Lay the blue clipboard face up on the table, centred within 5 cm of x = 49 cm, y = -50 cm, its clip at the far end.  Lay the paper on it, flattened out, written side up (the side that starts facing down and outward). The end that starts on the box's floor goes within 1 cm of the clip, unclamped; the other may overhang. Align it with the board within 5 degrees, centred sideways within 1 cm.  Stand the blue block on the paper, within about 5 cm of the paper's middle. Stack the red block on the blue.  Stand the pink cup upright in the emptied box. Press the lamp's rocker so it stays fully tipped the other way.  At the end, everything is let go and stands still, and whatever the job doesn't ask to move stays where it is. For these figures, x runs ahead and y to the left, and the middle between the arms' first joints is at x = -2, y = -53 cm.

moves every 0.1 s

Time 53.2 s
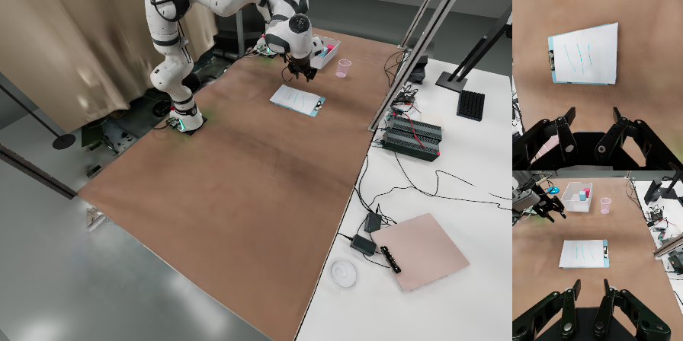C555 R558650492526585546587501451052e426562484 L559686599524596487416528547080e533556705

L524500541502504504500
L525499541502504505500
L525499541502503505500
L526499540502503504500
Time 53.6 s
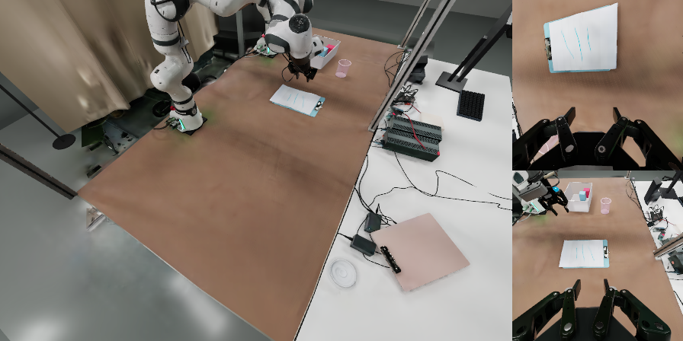C555 R558650492526585546587501451052e426562484 L568686611521597488416524549080e534555714

L526499540502503504500
L525499539502504504500
L525498539502504504500
L526498539502504504500e494501525
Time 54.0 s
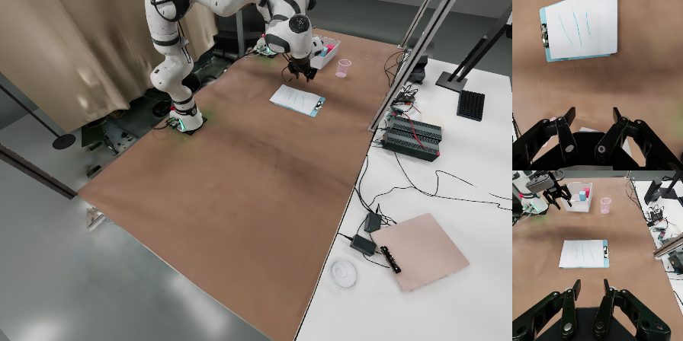C555 R558650492526585546587501451052e426562484 L575686621519598490417522551080e535555721

L526498540502504504500e493501524
L527498540502503504500
L527499540503503504500
L526499540503503504500
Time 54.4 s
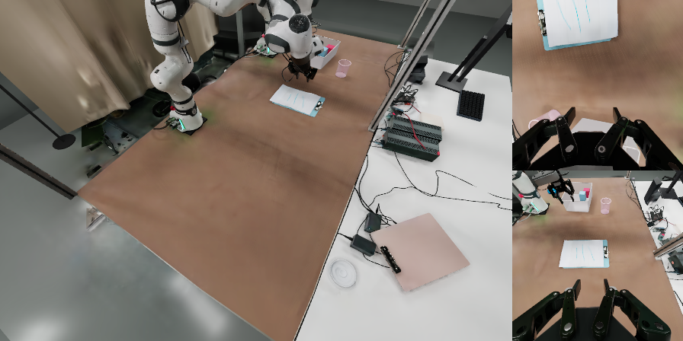C555 R558650492526585546587500451052e426562484 L585685633516598490417519552080e534556729

L526499541503504504500
L526499542504504505500
L527498543504504505500
L527497543505503504500
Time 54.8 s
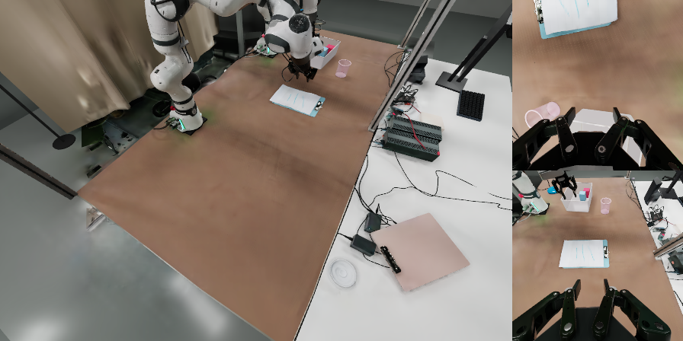C555 R558650492526585546587501451052e426562484 L593686642513599490417516554080e534557734

L527497543505503504500
L527498543505503504500
L528498544505504504500
L530498544505504504500
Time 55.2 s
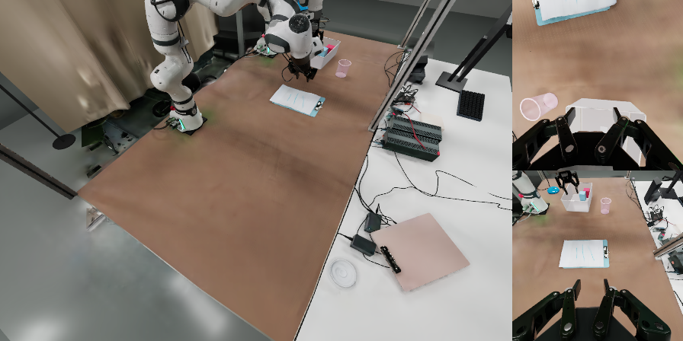C555 R558650492526585546587500451052e426562484 L602686654509599492418512555080e533558739

L531497545505504504500
L533496544505504503500
L534496544506504503500
L534497544506504503500
